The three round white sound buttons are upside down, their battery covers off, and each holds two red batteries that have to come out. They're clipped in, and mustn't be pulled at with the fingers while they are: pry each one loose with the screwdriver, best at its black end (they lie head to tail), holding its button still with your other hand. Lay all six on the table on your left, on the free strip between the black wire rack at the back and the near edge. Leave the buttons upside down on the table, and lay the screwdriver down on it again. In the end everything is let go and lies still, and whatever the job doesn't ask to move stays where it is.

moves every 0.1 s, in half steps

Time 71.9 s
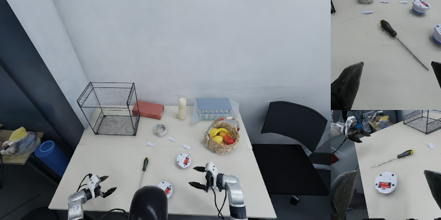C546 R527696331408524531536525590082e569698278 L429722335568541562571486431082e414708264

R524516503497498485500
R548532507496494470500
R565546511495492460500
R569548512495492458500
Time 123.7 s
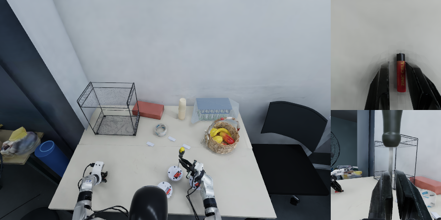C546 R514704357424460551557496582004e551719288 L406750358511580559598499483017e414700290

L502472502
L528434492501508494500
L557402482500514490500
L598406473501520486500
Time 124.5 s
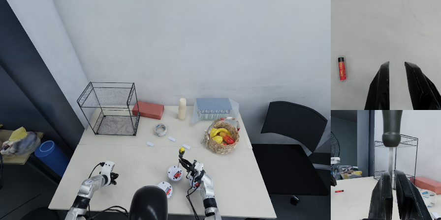C546 R514704357424460551557496582004e551719288 L433732349527578556594490468017e410695283

L655486451504520484500e517560508
L652490446501520488500
L653492443501520488500
L658500438495522485500
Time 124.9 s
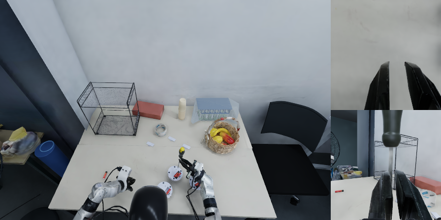C546 R514704357424460551557496582004e551719288 L459730341538574555589486457017e413703285

L656506437498522481500
L600510455497512485500
L558506470491504488500e496464518
L567508468494506490500e505460542
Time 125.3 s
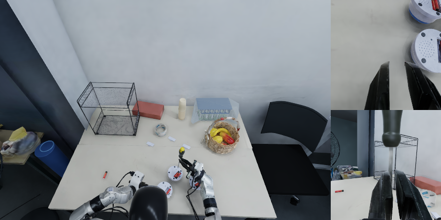C546 R514704357424460551557496582004e551719288 L474730335546571554585483450017e413698289

L562506471494506490500
L550514470490506490500
L506518485490500498500
L505506495
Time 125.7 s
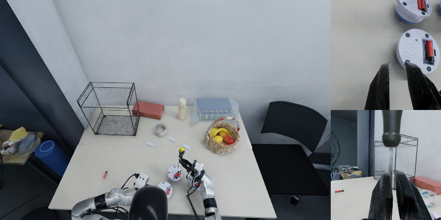C546 R514704357424460551557496582004e551719288 L481731332549571551583479448017e414695293

L507502497
L505502497
L505500497
hold
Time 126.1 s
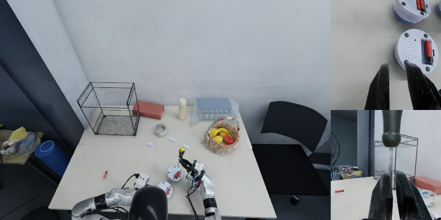C546 R514704357424460551557496582004e551719288 L481731332550571550583478448017e414695294

hold
hold
L531506491498504498500
L560514479498508498500
L576520472497510495500
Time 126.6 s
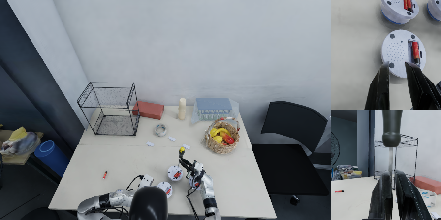C546 R514704357424460551557496582004e551719288 L489732329555570547580474446017e418700297

L572524473498510500500
L552522481500506500500
L535520490502504500500
L513512499
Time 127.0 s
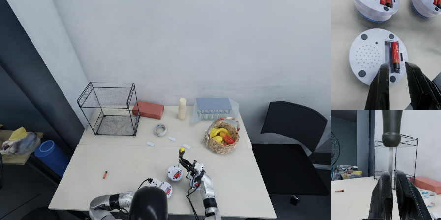C546 R514704357424460551557496582004e551719288 L498735326558569544577472442017e425708302

L504506499
hold
hold
hold
L502510498
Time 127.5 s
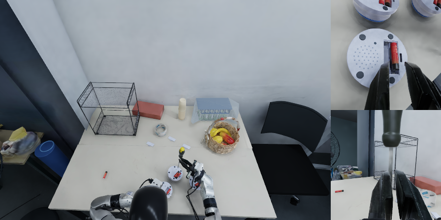C546 R514704357424460551557496582004e551719288 L499736326557569544577473442017e425709302

L506514499502498500500
L508518500
L506514499
L504514499
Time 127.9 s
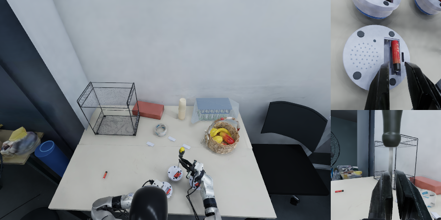C546 R514704357424460551557496582004e551719288 L499739326556569545578474443017e426711301

L507514497
L505512497
L505510497
L505506497
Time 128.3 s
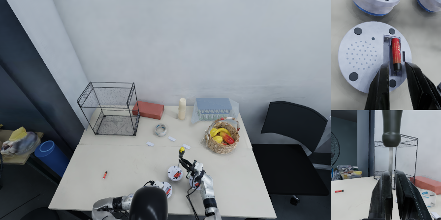C546 R514704357424460551557496582004e551719288 L500741325556569545578474443017e427712300

L503502497
L502500498
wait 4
L501500496
L499500494
L499500496
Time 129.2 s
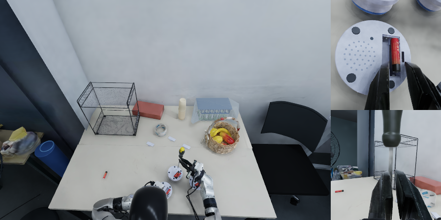C546 R514704357424460551557496582004e551719288 L500741325557569545578473443017e427712300

hold
L498500500500498500495
L498500500500498500495
L498500500500498500495
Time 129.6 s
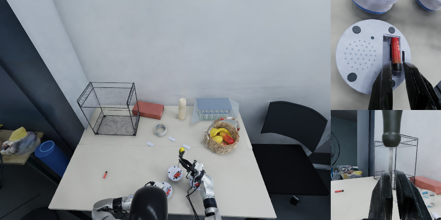C546 R514704357424460551557496582004e551719288 L500741325557569545578473443012e427712300

L498500500500500500495
L498500500500500500495
L500500500500500500495
L500500500500500500495
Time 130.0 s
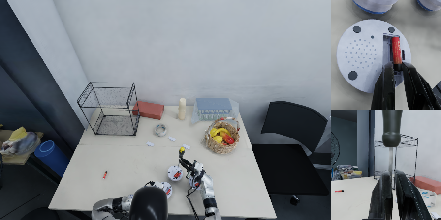C546 R514704357424460551557496582004e551719288 L500741325557569545578473443009e427712300

L500500500500500500495
L500500500500500500508
hold
hold
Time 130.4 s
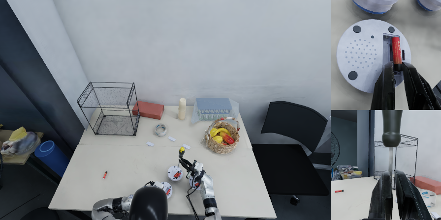C546 R514704357424460551557496582004e551719288 L500741325557569545578473443010e427712300

hold
L500488500
L500476500
L469450509503494503500
L440430521505488505500
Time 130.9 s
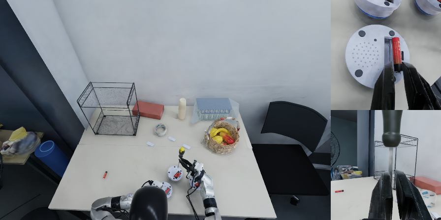C546 R514704357424460551557496582004e551719288 L496736326554569547580475445010e424708299

L401446531507484506500
L385468535505484503500
L373486543507484504500
L374484549512484503500
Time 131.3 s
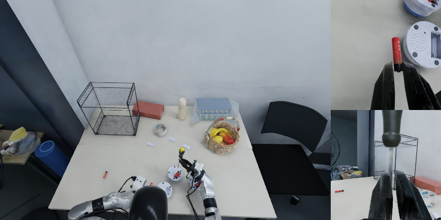C546 R514704357424460551557496582004e551719288 L474733331544572553587481454010e412691289

L375482555514484503500
L371480561516484504500
L369478562518484504500
L364480563518482504500
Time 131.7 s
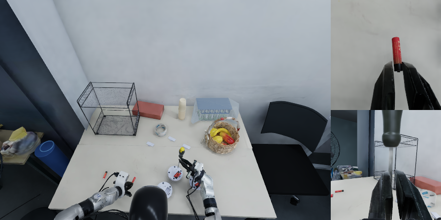C546 R514704357424460551557496582004e551719288 L451732339536571561592486462010e411673280

L359486560515480506500
L352492556513480507500
L355512551512478511500
L360530546511478513500
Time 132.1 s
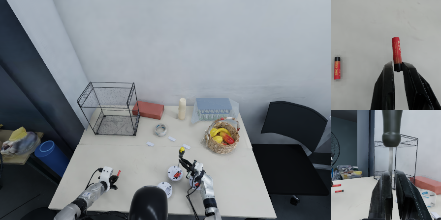C546 R514704357424460551557496582004e551719288 L429733347527567569595490472010e411674280

L381568536509478514500
L390594530509478516500
L426576520507486516500e496592501
L450546511503492513500e502556498
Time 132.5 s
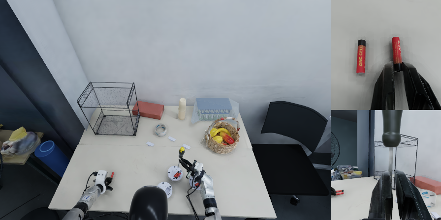C546 R514704357424460551557496582004e551719288 L416749351518566573598495480010e409690281

L469506511504496511500
L476504507501496506500
L482504500
L482504498
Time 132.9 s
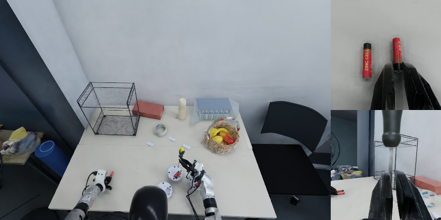C546 R514704357424460551557496582004e551719288 L415749353517564574598497480010e409692280

L484502498497496503514
L484502496497496503507
L486498499
L485498501
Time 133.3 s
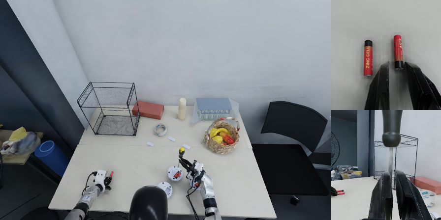C546 R514704357424460551557496582004e551719288 L415750352517565574598497480017e409693280

L487498501
L490498500
L496498501
hold
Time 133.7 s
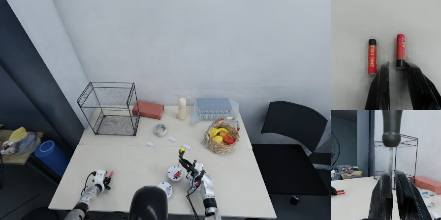C546 R514704357424460551557496582004e551719288 L413750352515566574598498481017e409692280

hold
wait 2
L500486500
L500472500
L530432505502512498500
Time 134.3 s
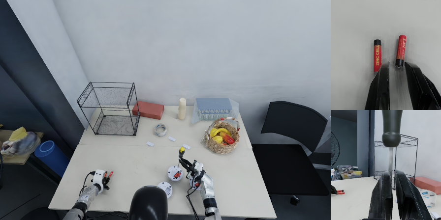C546 R514704357424460551557496582004e551719288 L412747352514567573598500481017e409689280

L562400508501524496500
L600408504499534496500
L626432504497538493500
L646462507499538494500
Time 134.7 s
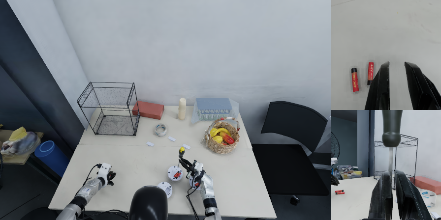C546 R514704357424460551557496582004e551719288 L428732353528566569593499463017e410680281

L650482508498538498500
L657500503496540499500
L651500504497538503500
L650508499495538505505
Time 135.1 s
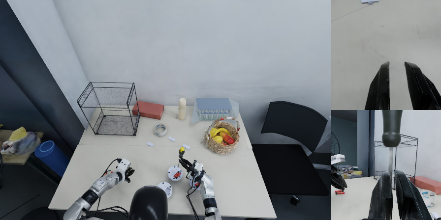C546 R514704357424460551557496582004e551719288 L456730355545565561582496443017e412690290

L646512497495536505505
L644512498495536505500
L646508500497536503500
L645506504499536506500e591534584
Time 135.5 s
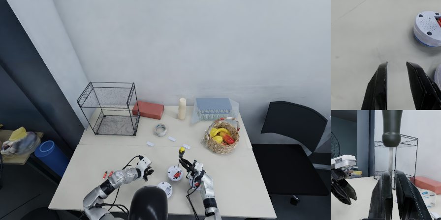C546 R514704357424460551557496582004e551719288 L484730355558567547567495426021e423698305

L647510503497536505500e603524577
L621516507499532504500
L605524506502530502500
L570524508503522503500
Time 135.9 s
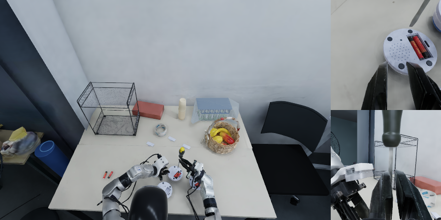C546 R514704357424460551557496582004e551719288 L504734356564569534552494415021e438701315

L556510505504518499500
L530500503504510499500
L523492499505508497500
L517486498505506497500
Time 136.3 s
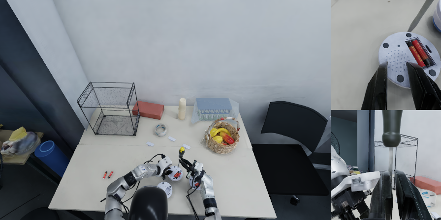C546 R514704357424460551557496582004e551719288 L507737357564570532549494413021e442701317

L519484496505506497500
L517484496505506497500
L517484496505506497500
L513488497503504497500
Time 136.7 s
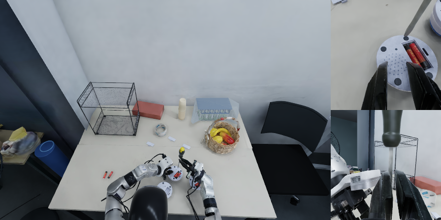C546 R514704357424460551557496582004e551719288 L509736357565569532548495412021e442701317

L509492498
L506496499
L504496499
hold
